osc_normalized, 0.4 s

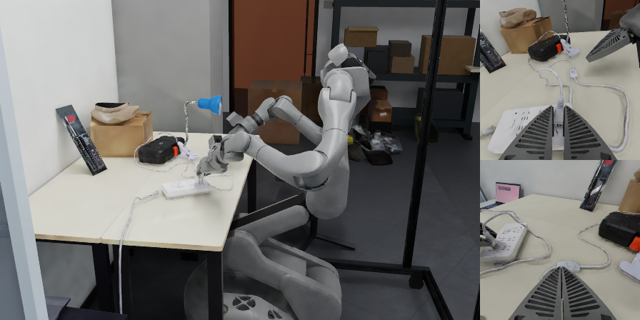R 503 -173 73, 73 37 -57, 46 -89 0, 0. L 505 38 77, 48 -67 -57, -86 -47 -18, 18. Camera 104 1840 803, 13 -93 -34, -99 -14 0

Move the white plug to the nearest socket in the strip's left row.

[0.000, 0.000, 0.000, 0.000, 0.000, 0.000, 1.00, 0.000, -0.001, -0.038, 0.000, 0.000, 0.000, 1.00]
